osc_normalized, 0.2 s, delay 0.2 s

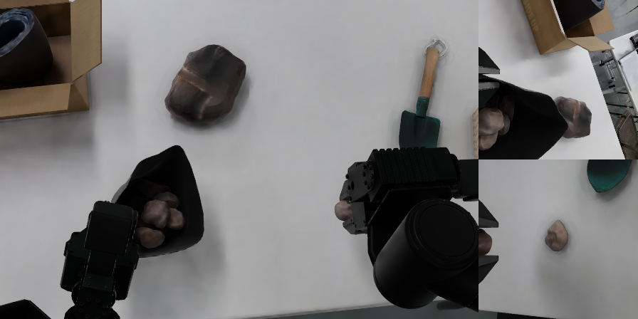R 442 -127 114, 7 14 -99, -100 -5 -7, 29. L 435 198 153, 76 1 -65, -19 -95 -23, 9. Camera 217 37 1031, 31 -1 -95, -4 -100 0

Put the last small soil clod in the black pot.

[-0.006, 0.183, 0.052, 0.038, -0.023, 0.074, 1.00, 0.000, 0.000, 0.000, 0.000, 0.000, 0.000, 1.00]
